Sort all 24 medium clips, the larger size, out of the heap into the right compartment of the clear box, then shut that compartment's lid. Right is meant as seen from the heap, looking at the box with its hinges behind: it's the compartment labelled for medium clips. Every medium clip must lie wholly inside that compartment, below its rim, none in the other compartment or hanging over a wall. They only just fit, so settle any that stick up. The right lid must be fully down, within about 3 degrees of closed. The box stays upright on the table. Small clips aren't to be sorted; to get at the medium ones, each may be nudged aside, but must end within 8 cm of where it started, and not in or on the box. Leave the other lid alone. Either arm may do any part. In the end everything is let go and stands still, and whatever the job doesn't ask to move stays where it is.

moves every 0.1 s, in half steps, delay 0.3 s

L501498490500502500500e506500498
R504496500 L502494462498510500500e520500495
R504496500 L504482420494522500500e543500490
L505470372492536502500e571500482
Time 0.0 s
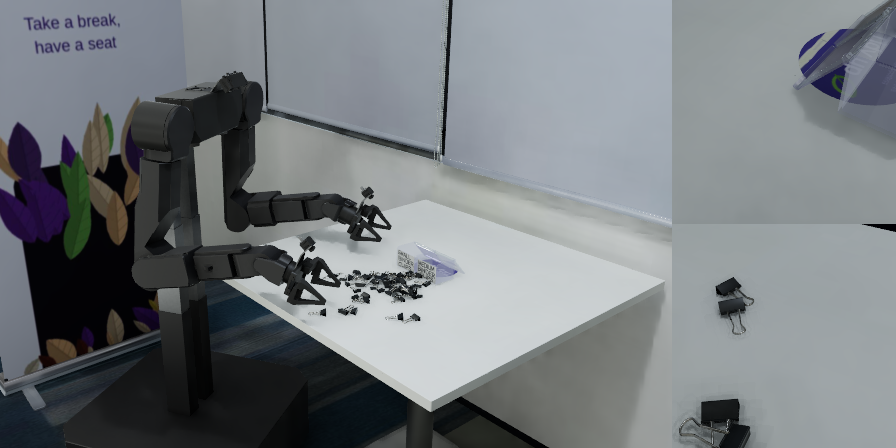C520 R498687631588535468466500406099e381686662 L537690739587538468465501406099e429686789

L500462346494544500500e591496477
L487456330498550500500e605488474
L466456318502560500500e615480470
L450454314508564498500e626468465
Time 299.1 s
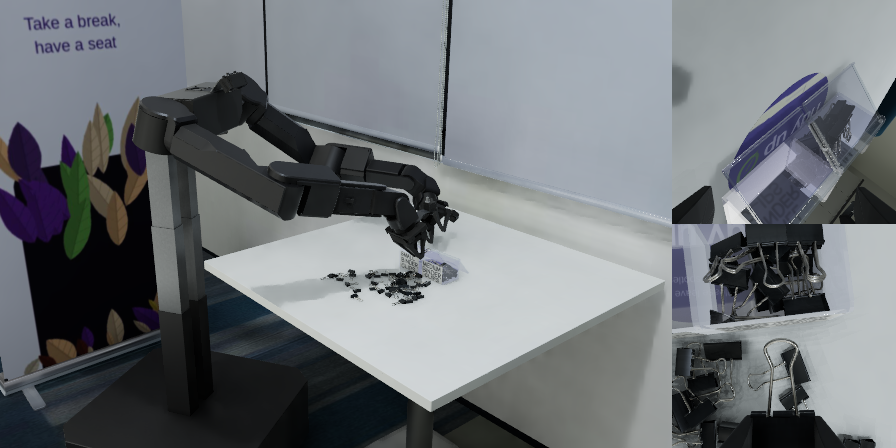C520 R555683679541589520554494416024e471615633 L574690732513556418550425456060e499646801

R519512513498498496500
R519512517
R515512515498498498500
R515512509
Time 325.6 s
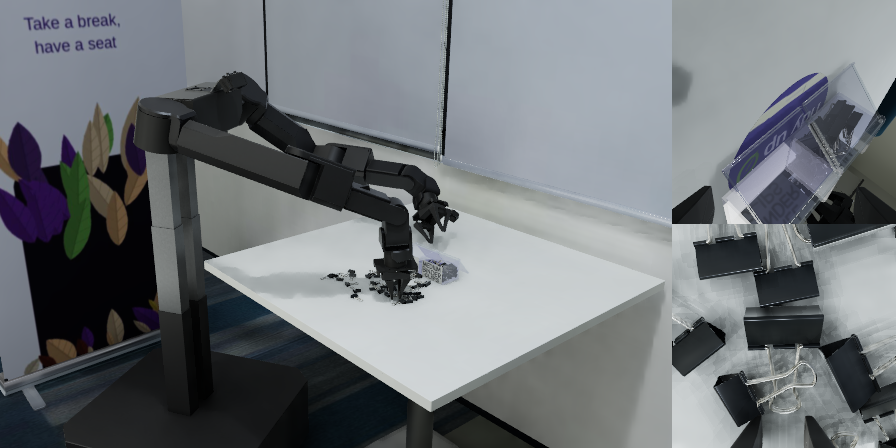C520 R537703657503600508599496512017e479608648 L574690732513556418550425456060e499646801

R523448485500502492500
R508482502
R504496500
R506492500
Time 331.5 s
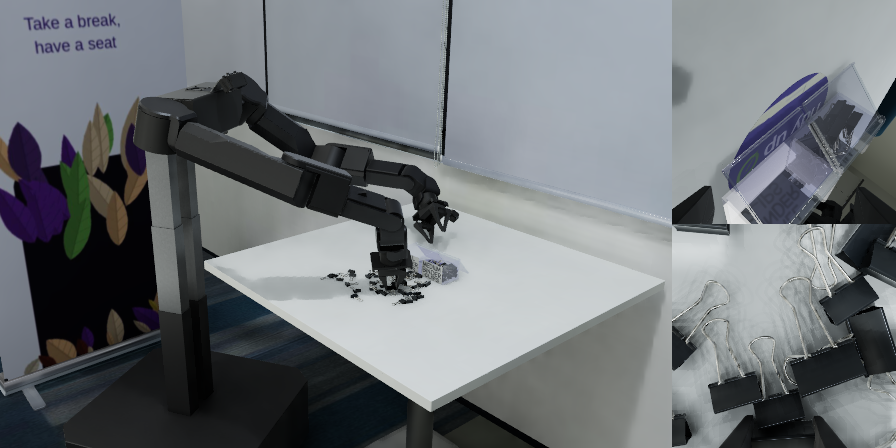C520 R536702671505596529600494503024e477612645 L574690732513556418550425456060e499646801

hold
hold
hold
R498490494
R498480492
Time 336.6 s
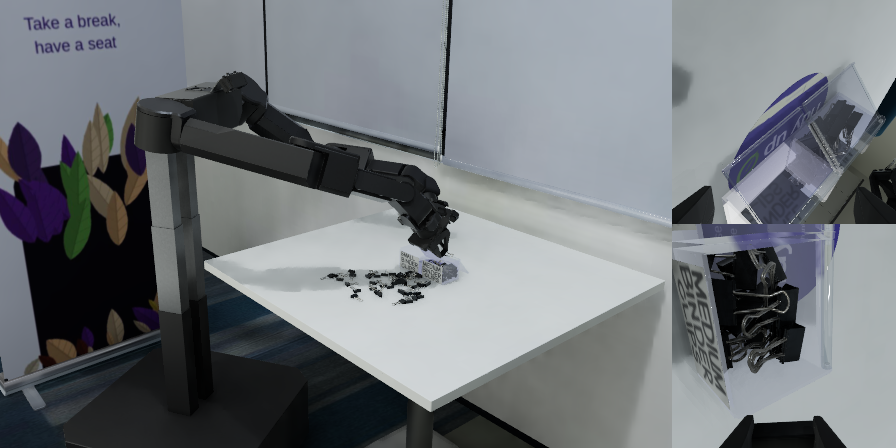C520 R570682680546580539566440545024e482605655 L574690732513556418550425456060e499646801

R468506576493498510500
R467504588495496510500
R481492561500496506500
R498484528
R506484502
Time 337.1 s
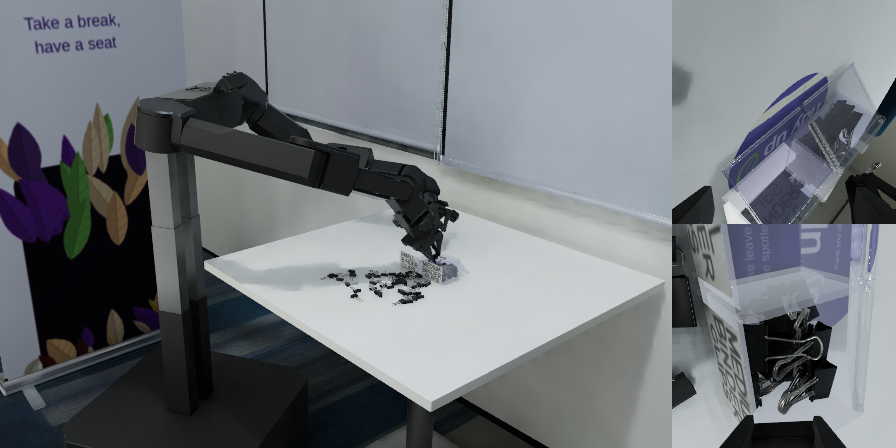C520 R565687687541586531571448548024e482604657 L574690732513556418550425456060e499646801

R508484496
R508484494
R508484494
R508496498
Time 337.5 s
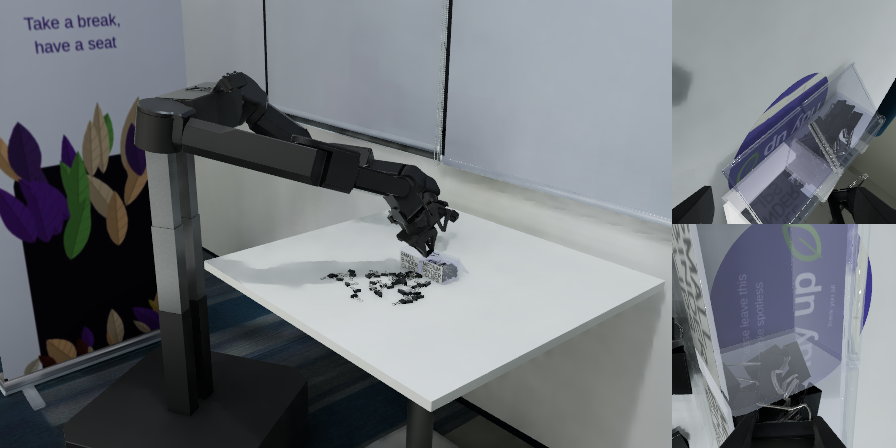C520 R563687693539586532571450550024e482604659 L574690732513556418550425456060e499646801

R506512498
R502520498
R500520506
R493520512500498502514
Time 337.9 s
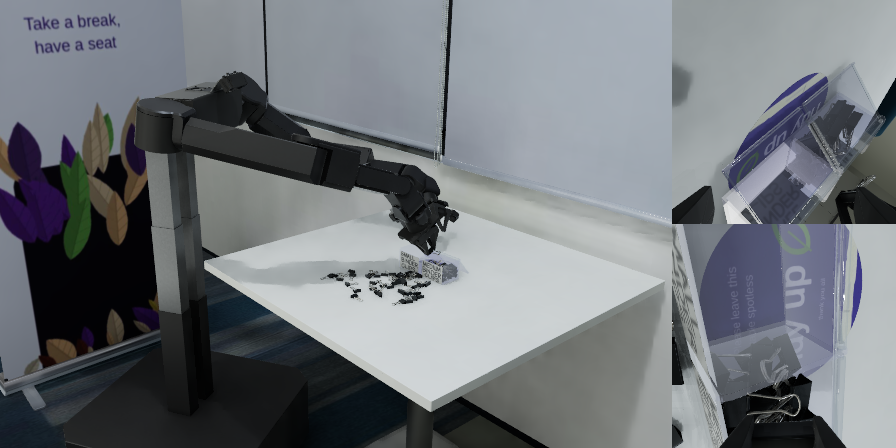C520 R564685692540586532571449549024e482604659 L574690732513556418550425456060e499646801

R492518508498498502505
R492514504
R494512504
R492506502
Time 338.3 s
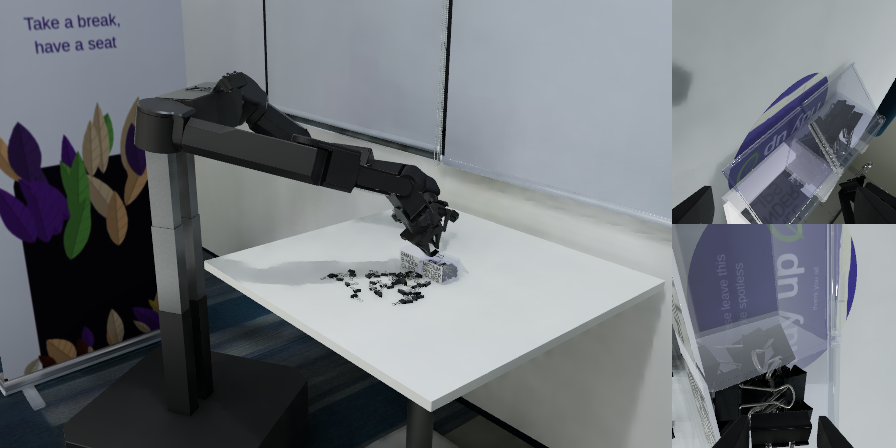C520 R565685692541585532571448547032e483604661 L574690732513556418550425456060e499646801

R492498498
R488484495
R485474487
R472466471496502506507
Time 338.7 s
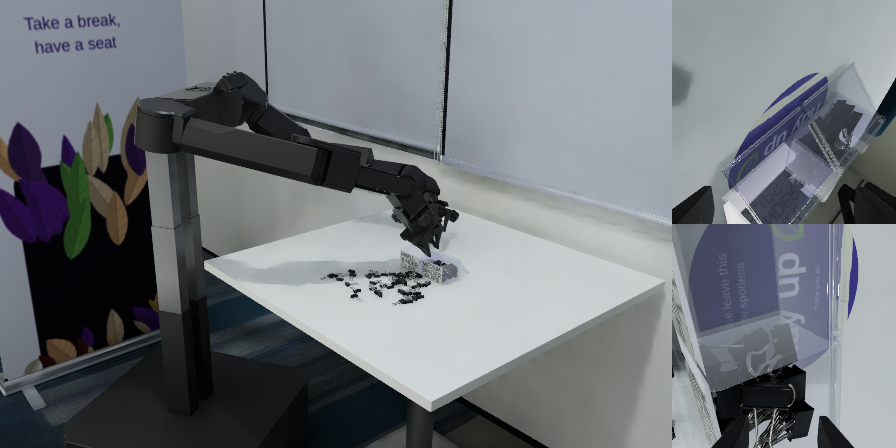C520 R565686693540586532571448548029e482604659 L574690732513556418550425456060e499646801

R460466470493506512507
R451484481491506521500
R447502487489506525500
R449508483487508523500e497498490
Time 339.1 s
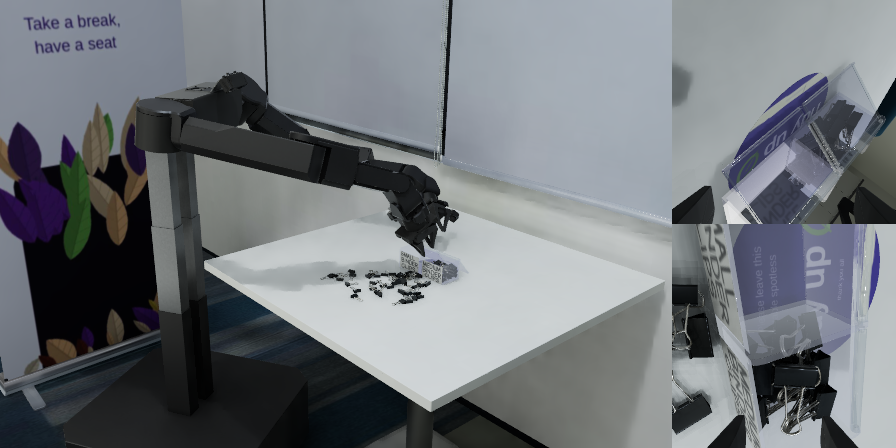C520 R559682687536589526575455548034e481600654 L574690732513556418550425456060e499646801

R451508483485508523500
R472502496495506512500
R477504491493506510500
R468506492493506514500
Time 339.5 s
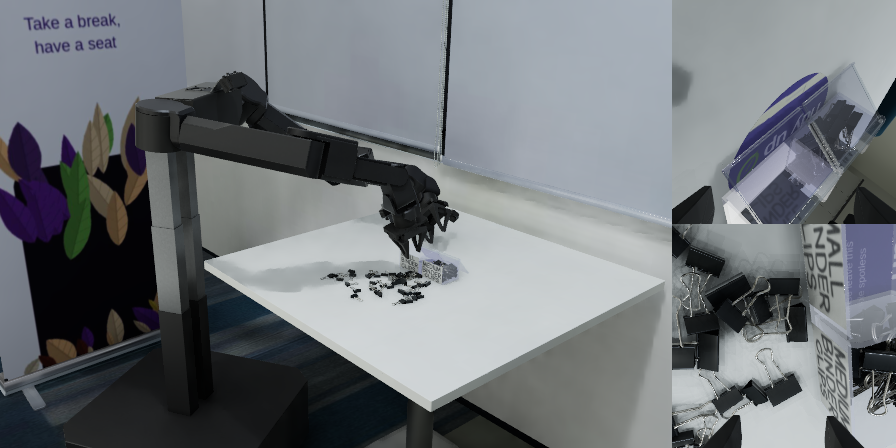C520 R549684682522596516584473547035e481598651 L574690732513556418550425456060e499646801

R471506490493506512500
R482504497496504508500
R488508499498502506500
R488512501498502506500
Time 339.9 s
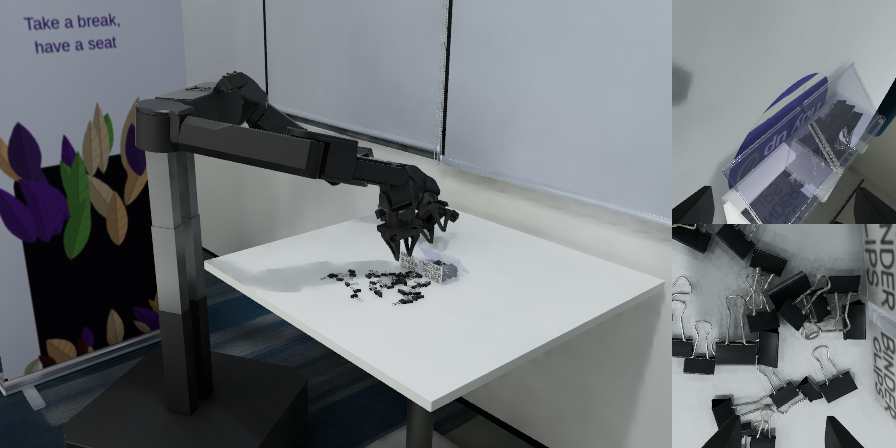C520 R543685679513599507589486543035e481598651 L574690732513556418550425456060e499646801

R492514496
R490516501498502504500
R486522501496502506500
R486524503498502506500
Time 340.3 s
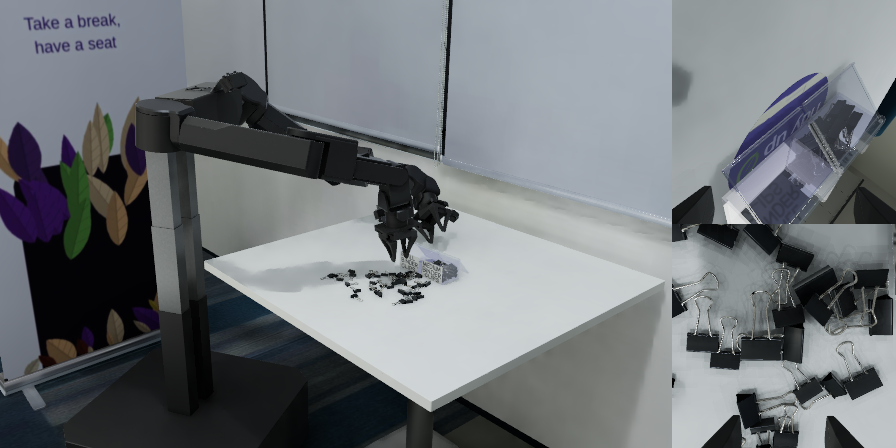C520 R542685677510599505590489542035e481598651 L574690732513556418550425456060e499646801

R490518507
R492514504
R494510504
R494508504
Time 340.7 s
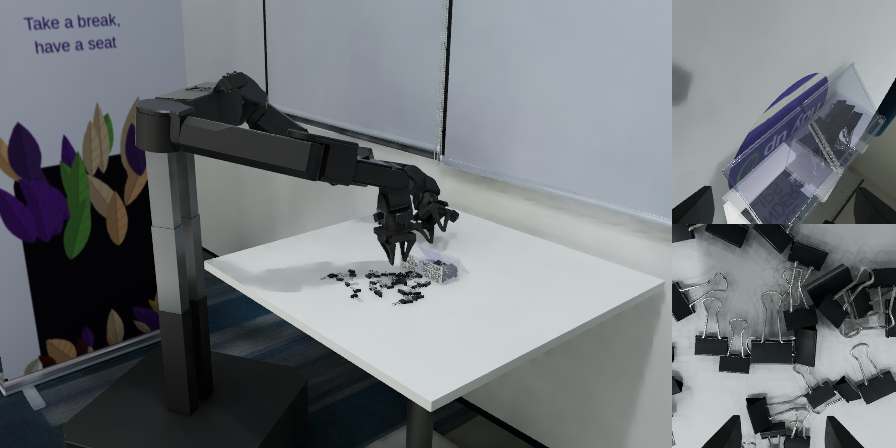C520 R541687677509600503591491541035e481599652 L574690732513556418550425456060e499646801

R494508504
R494508504
R494508502
R496504502
hold
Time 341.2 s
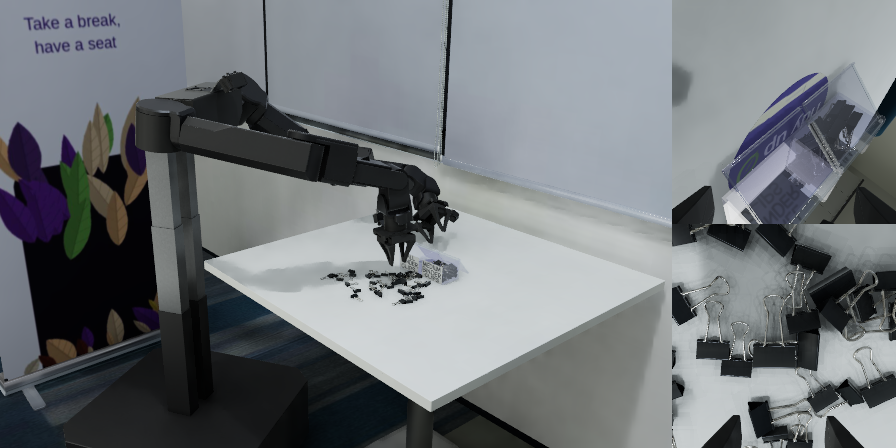C520 R540688677508600503591491541035e481599652 L574690732513556418550425456060e499646801

hold
hold
R498512502498498502471
R498524504498498502471
R500534504498496500485
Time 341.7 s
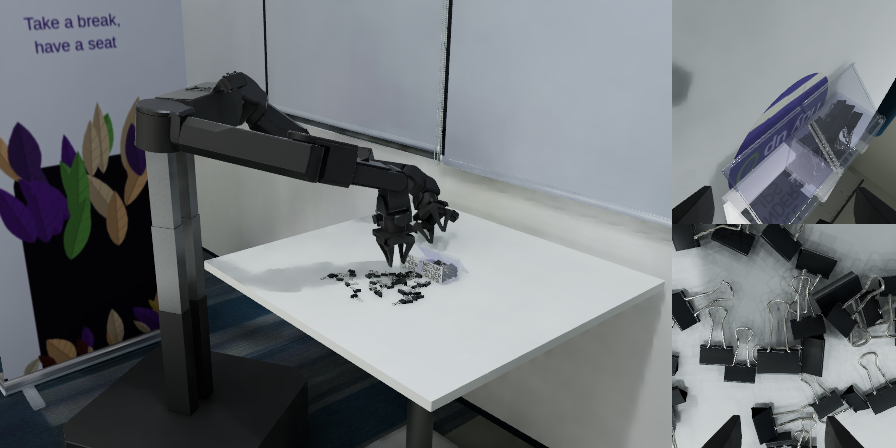C520 R540688677508600503591492541035e481600652 L574690732513556418550425456060e499646801

R498534500498496500505
R500534494498500500506
R506532496498500498505
R504522494498502500505
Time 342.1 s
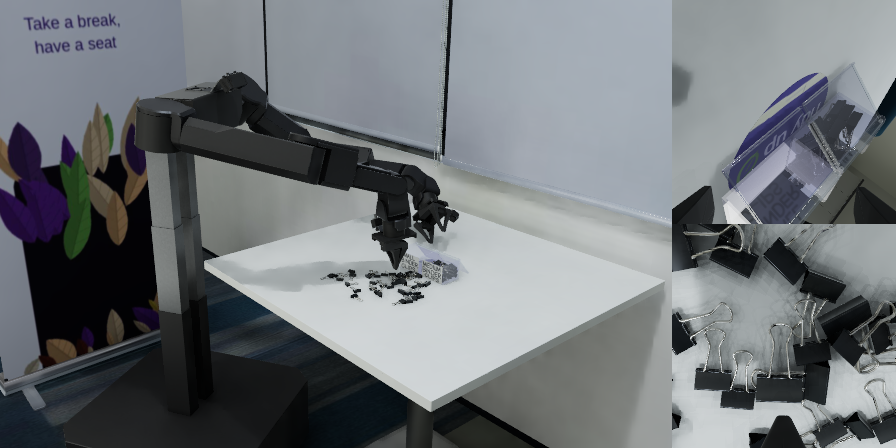C520 R539694679506600503590494543000e482603655 L574690732513556418550425456060e499646801

R502508496498502500505
R506498494498500498505
R504496494500500498505
R504496494500500498505
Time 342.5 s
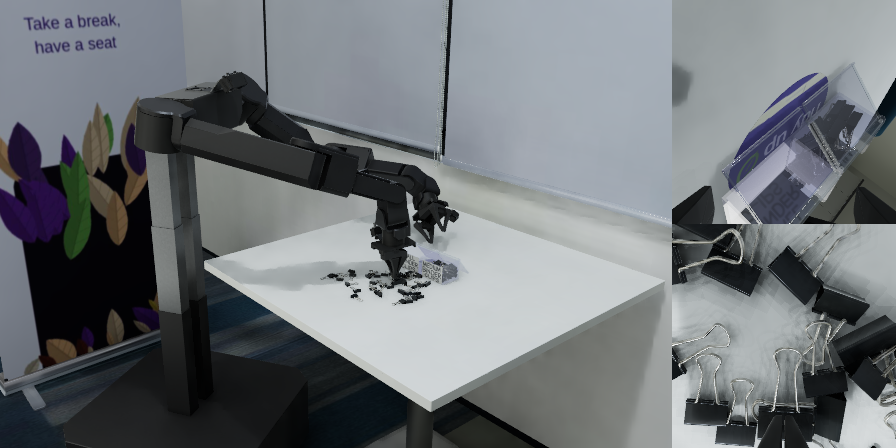C520 R539698679505600503590494543001e482606657 L574690732513556418550425456060e499646801

R504496494500500498505
R504500498500500498505
R502508498500500500505
R502512496500500500505
R500518494498502500505
R498516492498500500505
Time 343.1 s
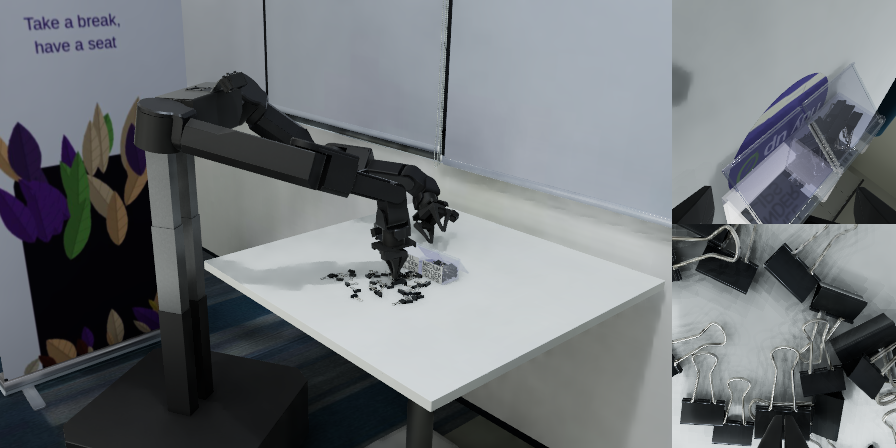C520 R539698679506600503590493543001e482606658 L574690732513556418550425456060e499646801

R499512488500500500505
R499512480500500502505
R501512476498500500505
R500514470496502500505
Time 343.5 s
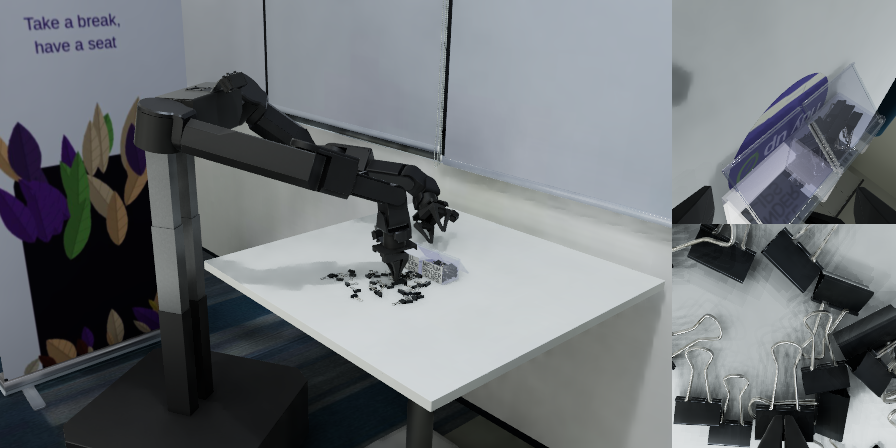C520 R540700678507600503590493543001e482607658 L574690732513556418550425456060e499646801

R499512476500502502505
R501508474498502500505
R500508472496502500505
R499508476498502500505
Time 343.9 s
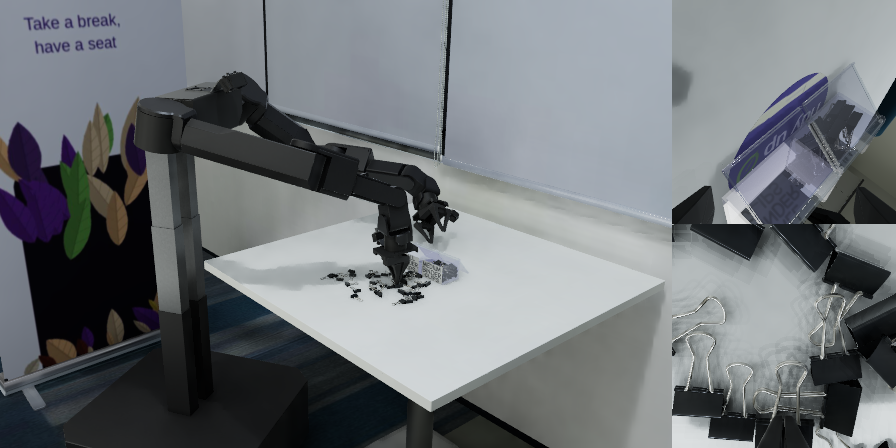C520 R540701675506600504590493544001e482607658 L574690732513556418550425456060e499646801

R499508478496502500505
R495488482498502500505
R495468480498502500505
R493442486502502502535
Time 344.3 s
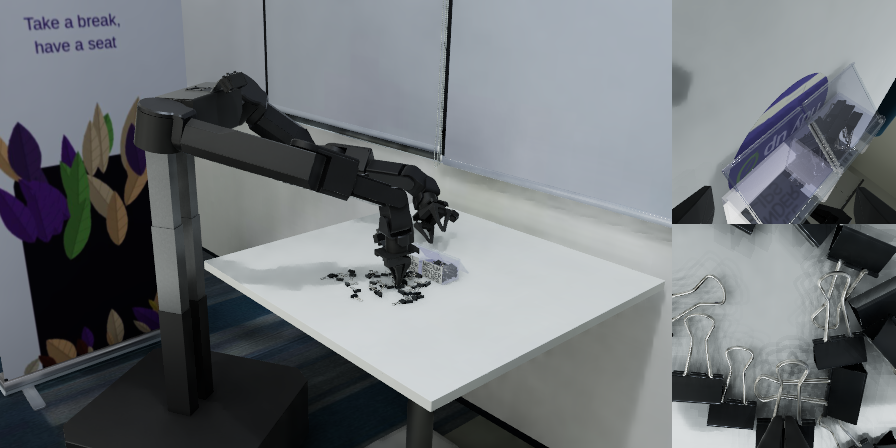C520 R541701674506600504589493544001e482606657 L574690732513556418550425456060e499646801

R502420492502500498535
R510436499502498496521e494466470
R506472500
hold
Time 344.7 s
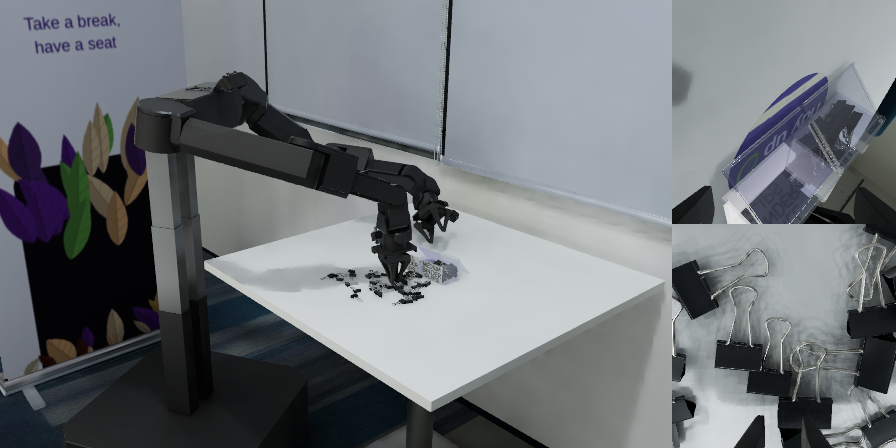C520 R539694671505600501590495543033e481603654 L574690732513556418550425456060e499646801

R494508502
R494506500
R494504500
R496504498
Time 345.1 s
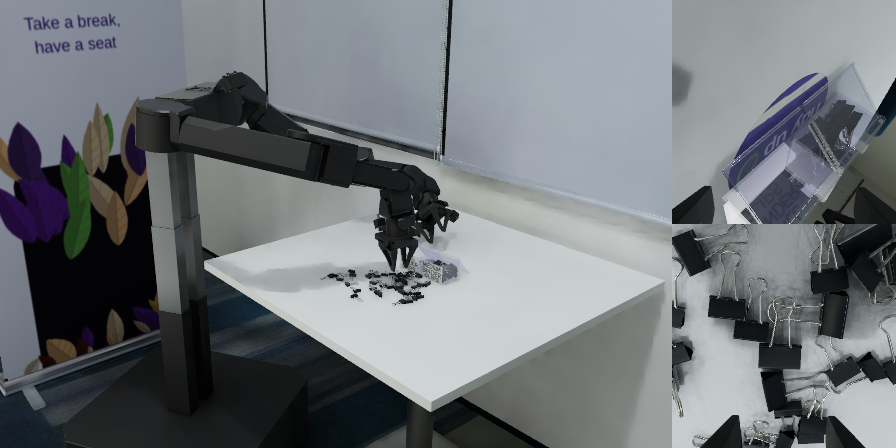C520 R541689670507600501590493544035e481599651 L574690732513556418550425456060e499646801

hold
hold
hold
hold
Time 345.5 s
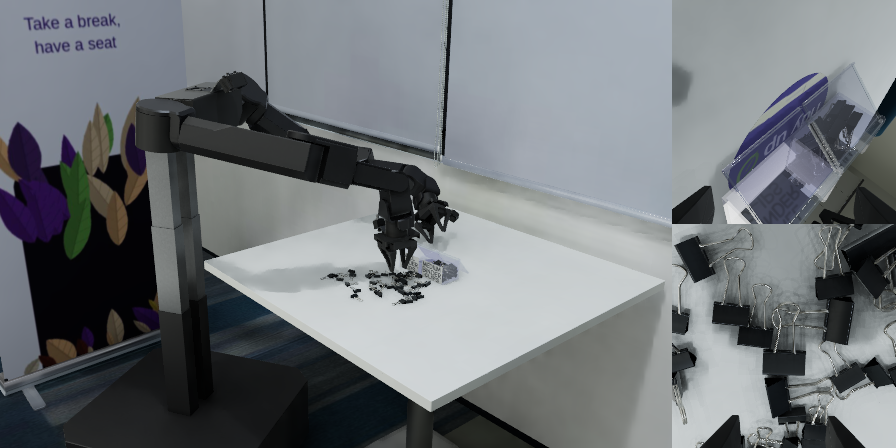C520 R540689670506600502590494544035e481600651 L574690732513556418550425456060e499646801

hold
R502520500500506500505
R506538500502512498505
R504542500502512500500
R502534504
R510520507
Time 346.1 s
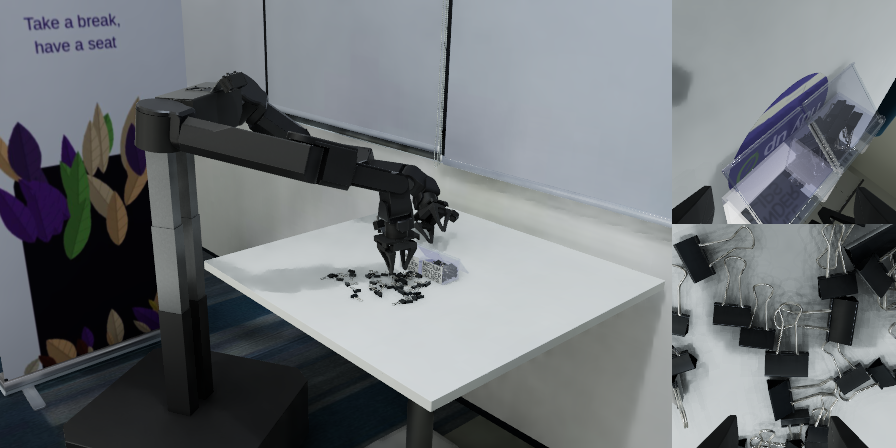C520 R540693669507600502591493540039e481602651 L574690732513556418550425456060e499646801

R510516503
R504518500
R502512498
R504504498
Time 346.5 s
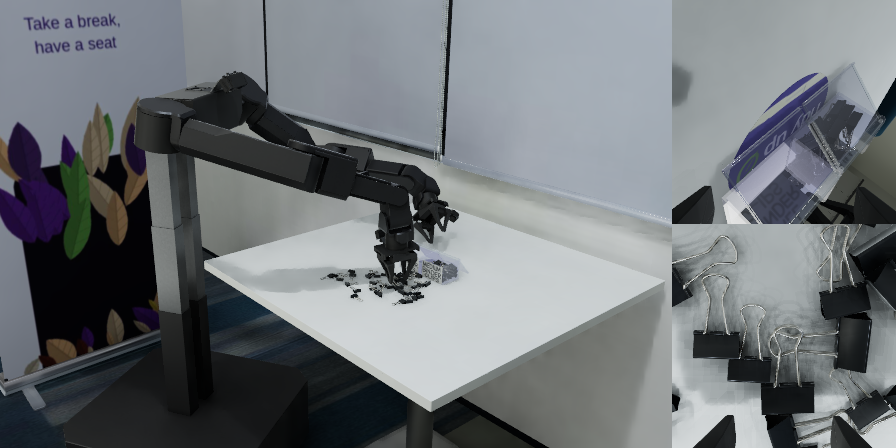C520 R540698670506600504592492537040e481606653 L574690732513556418550425456060e499646801

R506498500
R506498500
R506498502
R506498502
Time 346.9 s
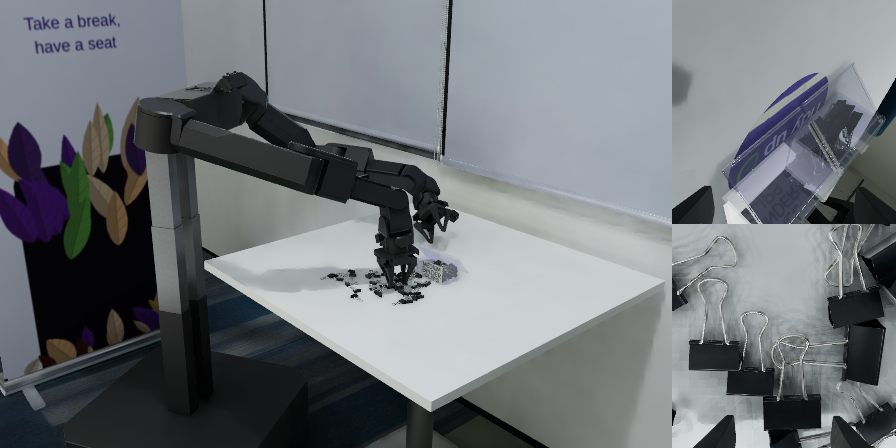C520 R540700670506600504593493537040e481607654 L574690732513556418550425456060e499646801

R504498502
hold
R504504498
R504508498
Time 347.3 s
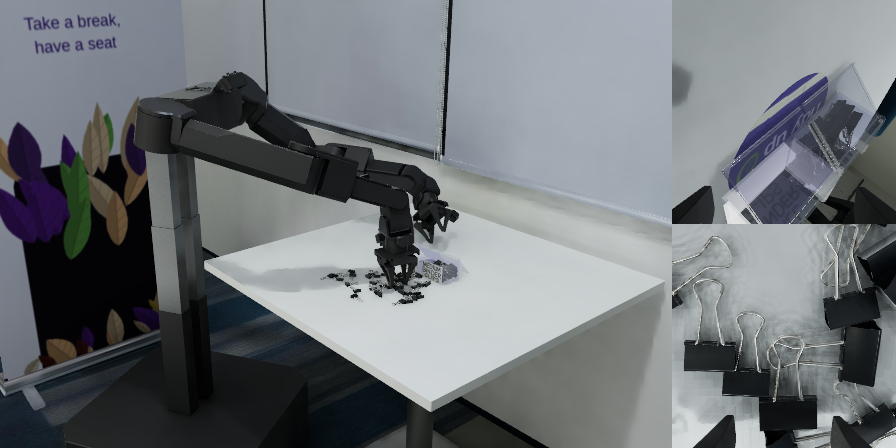C520 R540700670506600503592493537040e481607655 L574690732513556418550425456060e499646801

R500512500
R496516502
R496516502
R498514502
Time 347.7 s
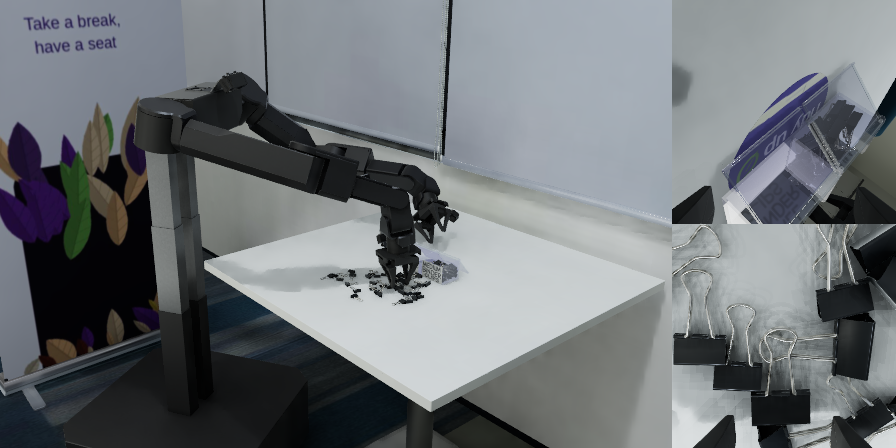C520 R542700670507600502592492538040e481608656 L574690732513556418550425456060e499646801

R498508502
R496506502
R496504502500500500480
R496504504500500502480
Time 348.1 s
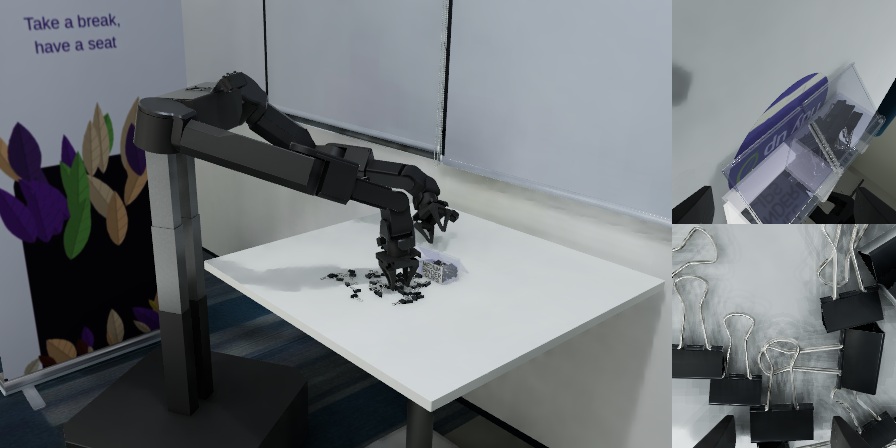C520 R541702670507600503592493538040e481609657 L574690732513556418550425456060e499646801

R496504504502500502490
R498504504
R496504500
R496504502
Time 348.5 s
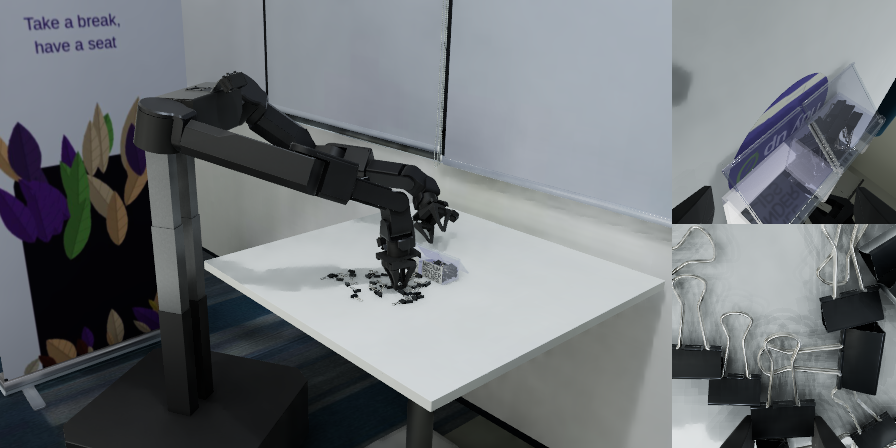C520 R542702670507600503592493538024e481609657 L574690732513556418550425456060e499646801

R496504502500500502506
R496504502
R498504502
R498504502
R498502500
R496502500e498504494
R496502500
R496504504
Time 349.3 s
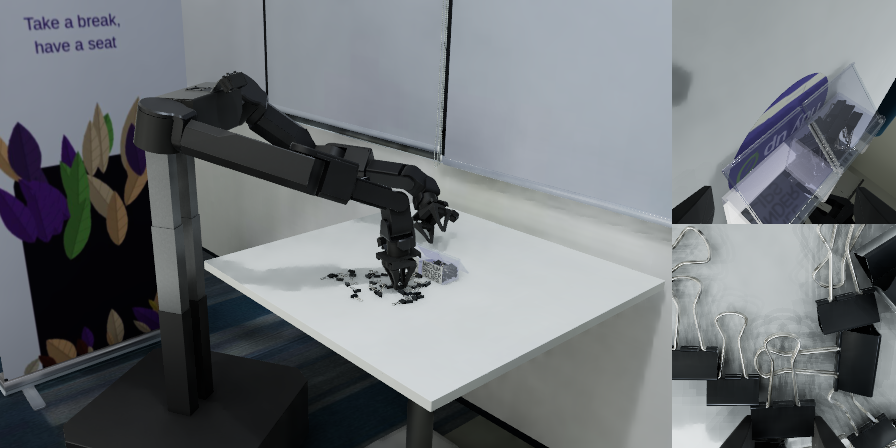C520 R542702670507600502592493537024e482609658 L574690732513556418550425456060e499646801

R496504502
R496504500
R496492502
R498480502
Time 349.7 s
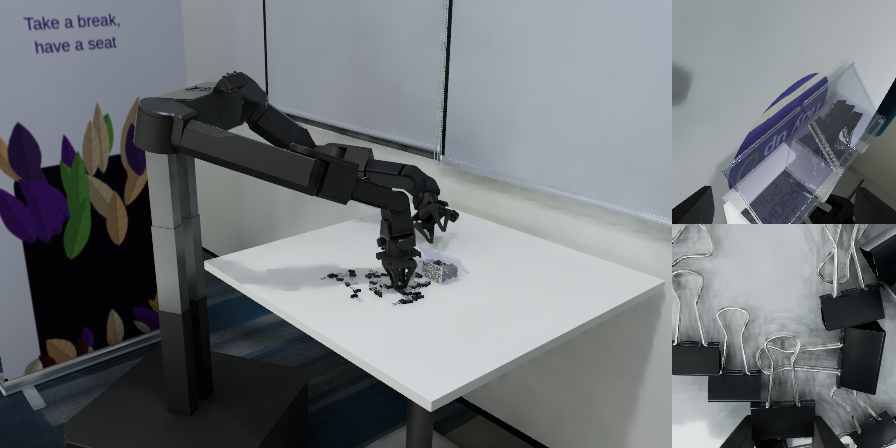C520 R542702670507600501592493538024e481609657 L574690732513556418550425456060e499646801

R498450498
R505420488
R515398485502500494500
R525388489499500490500
R520426495500498492500
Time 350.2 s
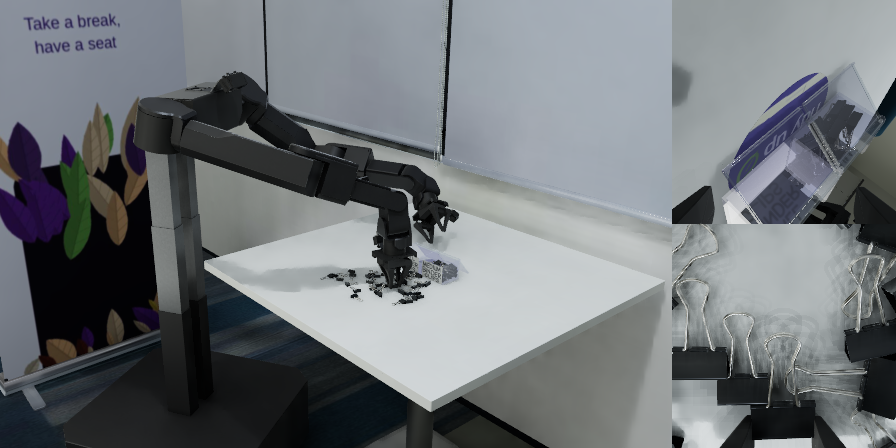C520 R538701671503600502593497538024e481608655 L574690732513556418550425456060e499646801

R512464499
R510480495
R510484493
R510484493
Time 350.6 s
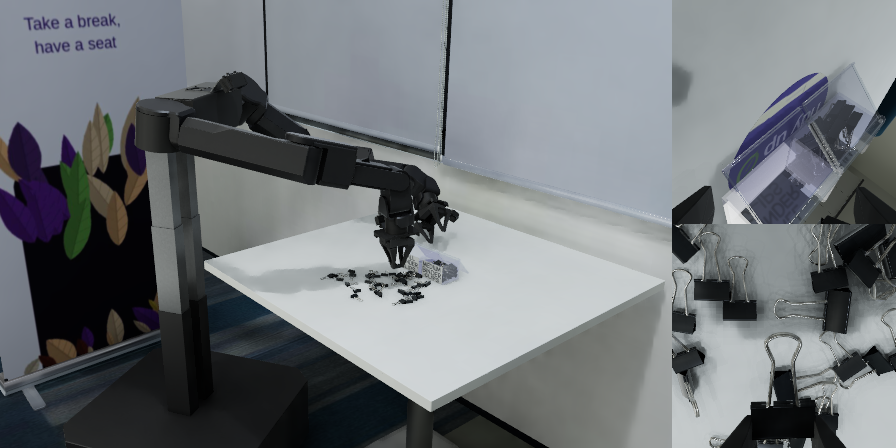C520 R540687670506600503592494538024e480600649 L574690732513556418550425456060e499646801

R510484493
R508486494
R506492494
R504492494
R504492496
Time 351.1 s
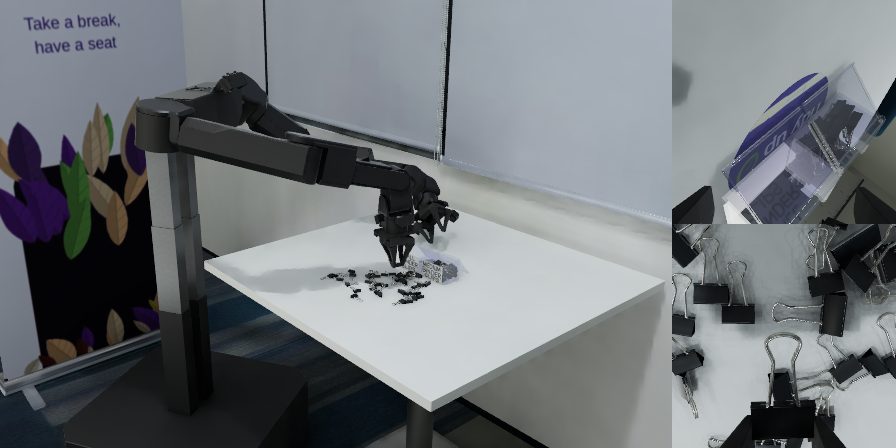C520 R540686671506600503592494538024e480600648 L574690732513556418550425456060e499646801

R504494498
R502496500
hold
hold
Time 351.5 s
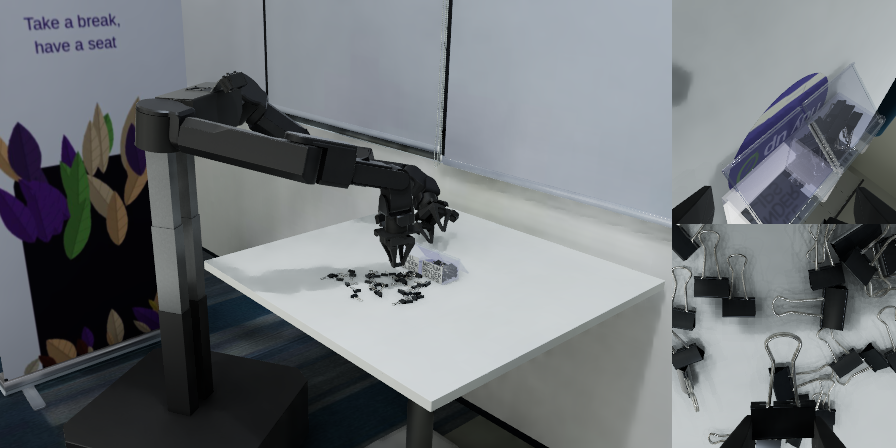C520 R540686670506600503592493538024e480600648 L574690732513556418550425456060e499646801

R517496509509500487500
R533492516517500475500
R531494516521500473500
R529498518523500473500
R525504525523500475500
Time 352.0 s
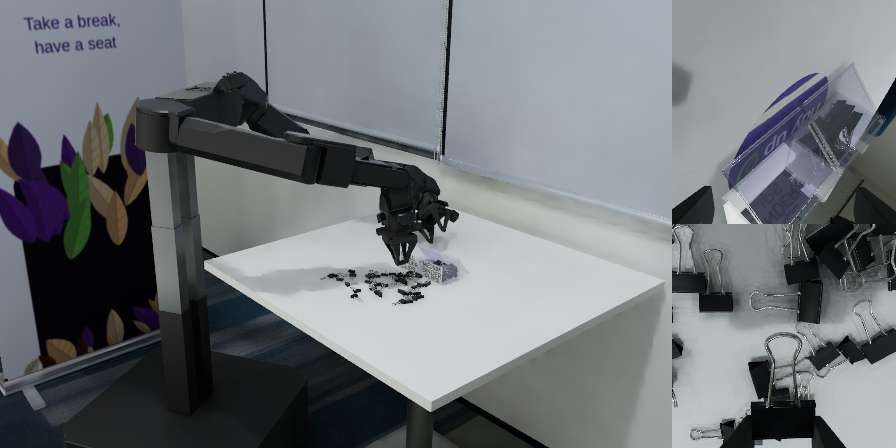C520 R545683671517598507591482537024e478600645 L574690732513556418550425456060e499646801

R521512525521498475500
R523510523521498473500
R523506523521500475500
R523506521519500477500
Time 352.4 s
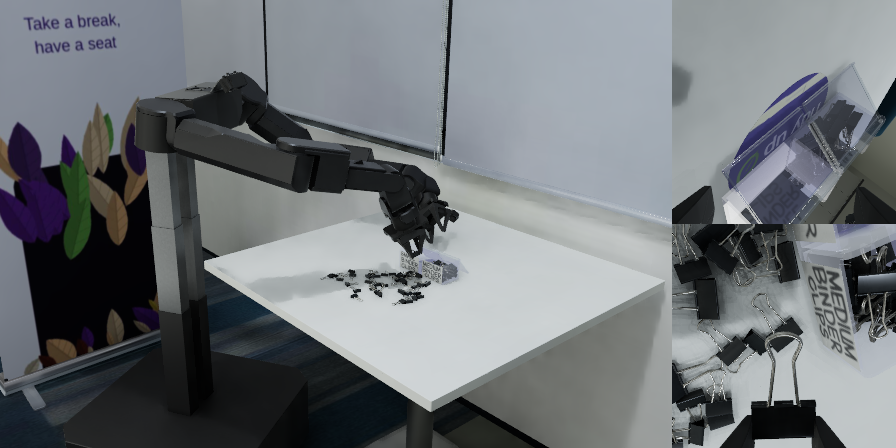C520 R554680674539589522584456532024e475602637 L574690732513556418550425456060e499646801

R521508521517498479500
R513510515513498485500
R509518510508500494500
R508520508506502496500
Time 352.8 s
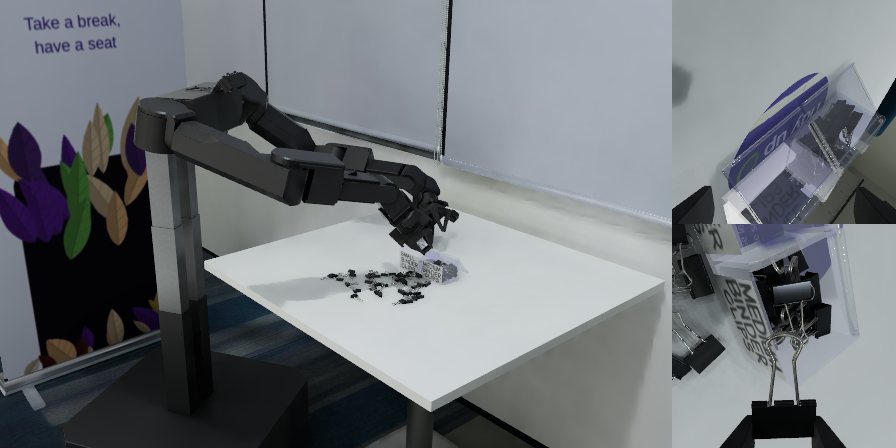C520 R561678678556576534572436525024e472607633 L574690732513556418550425456060e499646801

R510520507504502496500
R509522512504500498500
R511520515504500498500
R511518517504500496500
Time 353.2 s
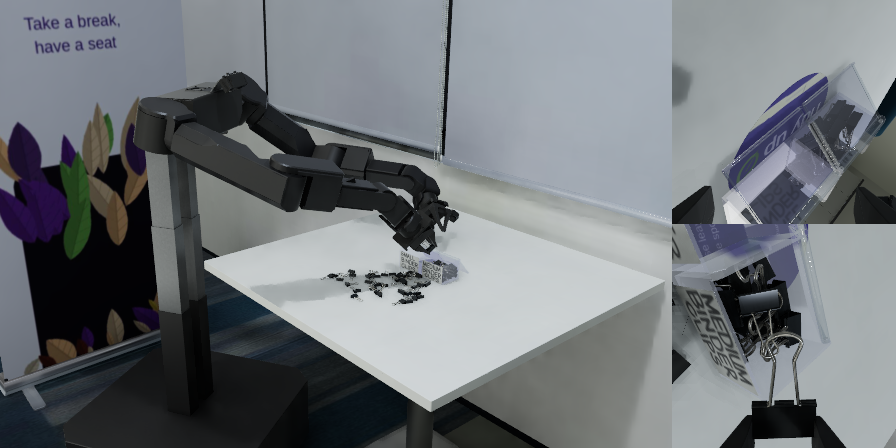C520 R563678679560571537569431522024e472610633 L574690732513556418550425456060e499646801

R509520514
R503520510
R500516508
R496514508
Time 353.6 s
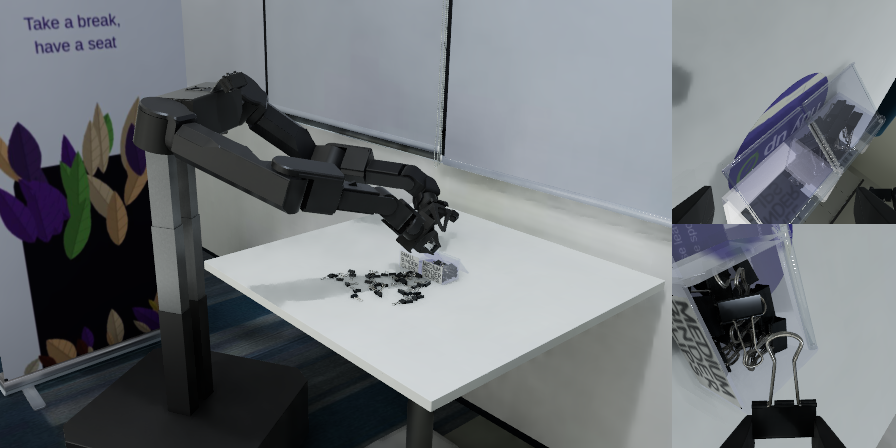C520 R566679680562568539566428520024e473612635 L574690732513556418550425456060e499646801

R496514508
R496512506
R498506504
hold
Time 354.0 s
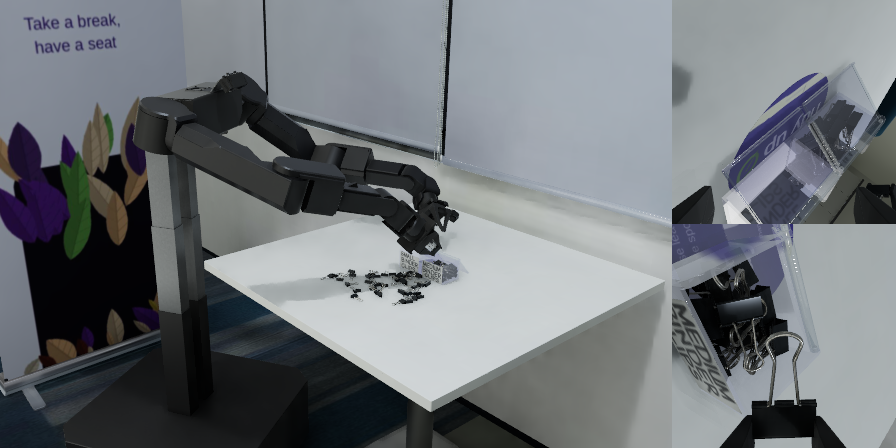C520 R566681681562568539567428520024e473613636 L574690732513556418550425456060e499646801

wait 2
R515504513486498497500
R527510527470498494500
R535508546464496494500
R535504548464494494500
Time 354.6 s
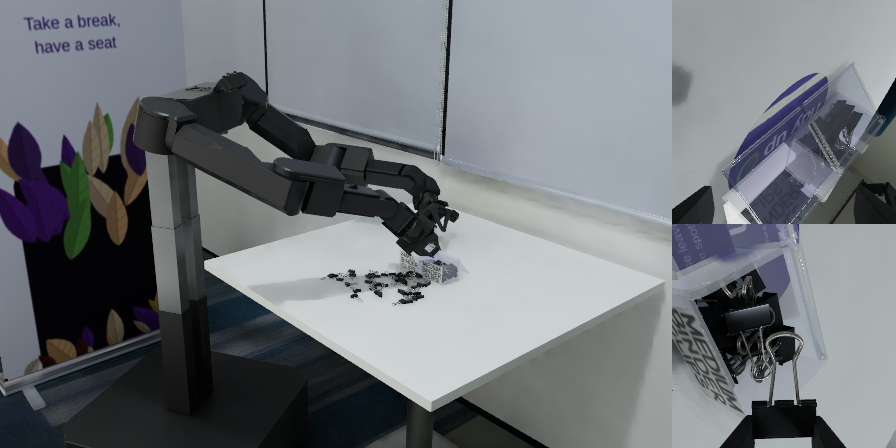C520 R567682681563569536566428522024e474613640 L574690732513556418550425456060e499646801

R529494514478498495500
R515490489492502498500
R506492470
R505492474
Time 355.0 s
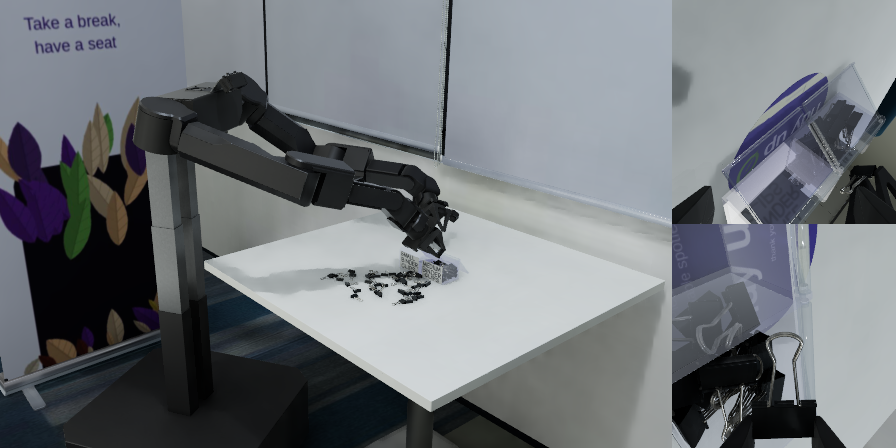C520 R571685691564573524563432539024e479613651 L574690732513556418550425456060e499646801

R505492482
R505490486
R507502488
R508514492
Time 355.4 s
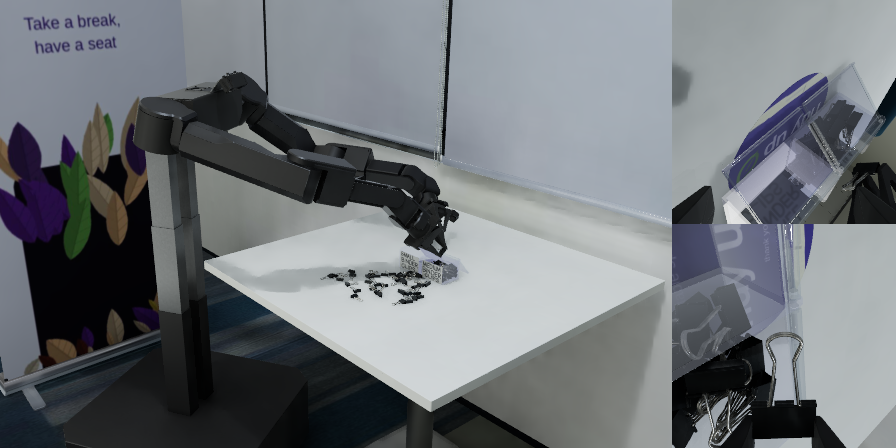C520 R572685691564573523563433540024e480612653 L574690732513556418550425456060e499646801

R508524498
R507524512
R501526522
R495528518
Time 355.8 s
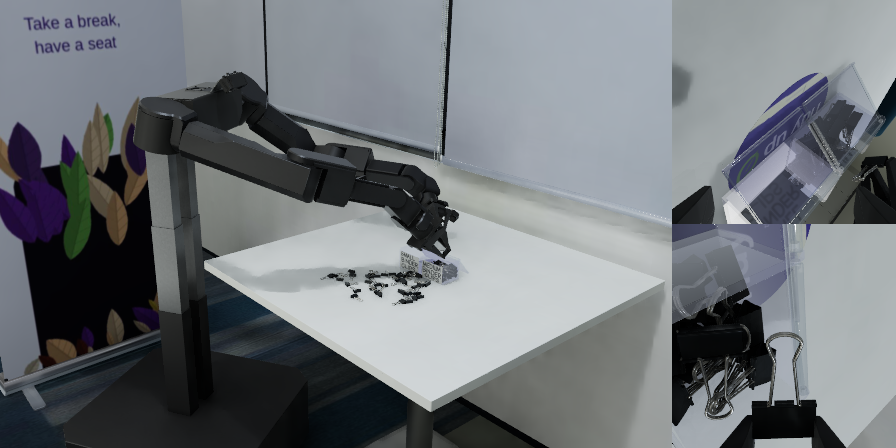C520 R574685686565573520563433540024e480612654 L574690732513556418550425456060e499646801

R495522510500498502514
R494514508500498500505
R495510512
R493510514
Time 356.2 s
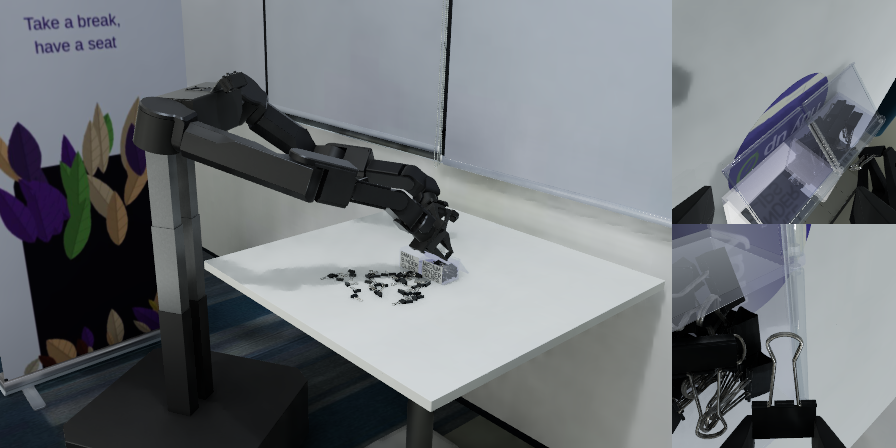C520 R576687687565573521563433540026e481613657 L574690732513556418550425456060e499646801

R491504513
R488498509
R484484505
R481474489
